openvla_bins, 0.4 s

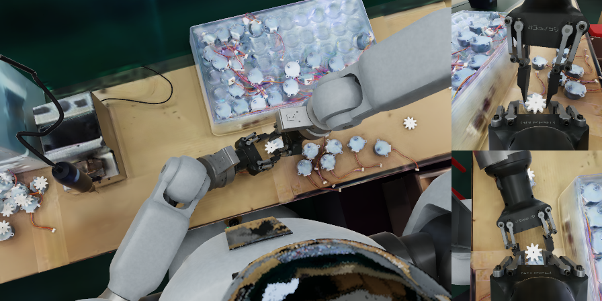R 112 -9 989, -31 25 92, -18 -96 20, 30. L 127 -14 1023, 72 -27 64, 47 87 -17, 50. Camera 1014, 0 -20 -98

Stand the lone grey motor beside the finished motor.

131 125 129 130 128 128 50 128 128 128 128 128 128 90
